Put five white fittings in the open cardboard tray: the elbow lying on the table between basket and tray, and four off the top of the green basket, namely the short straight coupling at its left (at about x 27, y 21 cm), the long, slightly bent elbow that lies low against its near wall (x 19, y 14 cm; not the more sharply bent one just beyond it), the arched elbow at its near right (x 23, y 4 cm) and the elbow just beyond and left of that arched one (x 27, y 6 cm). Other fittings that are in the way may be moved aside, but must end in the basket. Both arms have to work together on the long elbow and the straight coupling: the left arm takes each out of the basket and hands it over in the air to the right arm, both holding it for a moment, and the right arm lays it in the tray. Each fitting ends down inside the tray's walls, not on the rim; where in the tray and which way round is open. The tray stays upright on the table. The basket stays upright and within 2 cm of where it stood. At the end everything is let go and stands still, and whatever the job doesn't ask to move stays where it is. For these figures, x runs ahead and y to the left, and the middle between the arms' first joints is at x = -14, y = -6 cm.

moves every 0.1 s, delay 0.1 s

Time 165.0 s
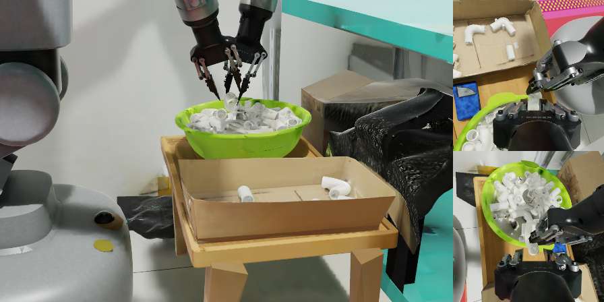C520 R500573540528589536595470501042e496448445 L500577542476596484403477509023e471447603

R502507501e500484522
R504505500
R504506500
R502506501e501495512
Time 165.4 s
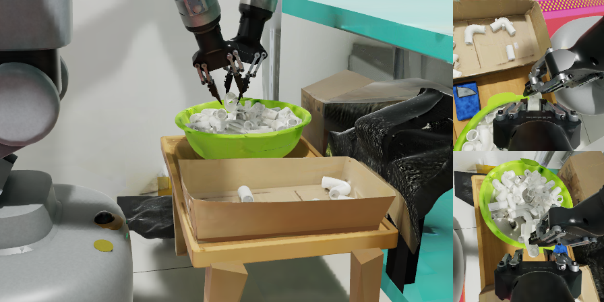C520 R501576541528589536595469501042e496445451 L500577542476596484403477509023e471447603

R501506500e500493513
R501502499
hold
hold
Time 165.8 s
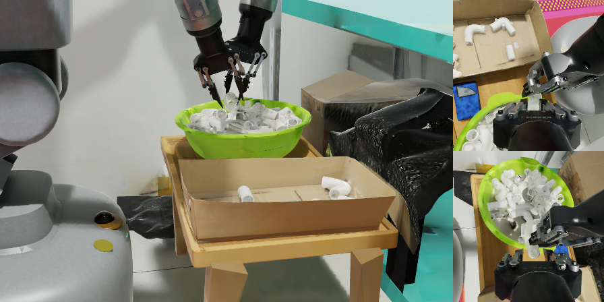C520 R501577541528589536595469501042e496444454 L500577542476596484403477509023e471447603

hold
R500500499500501500464
R500501499500501500464
R500501499501500500474
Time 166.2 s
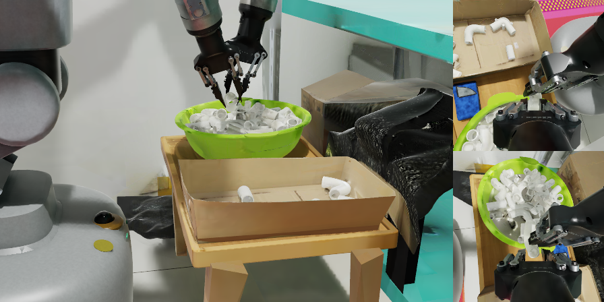C520 R502577541528589535595470500027e496444454 L500577542476596484403477509023e471447603

R500500500501500500485
R500500500500500500485
R500500500500500500485
hold
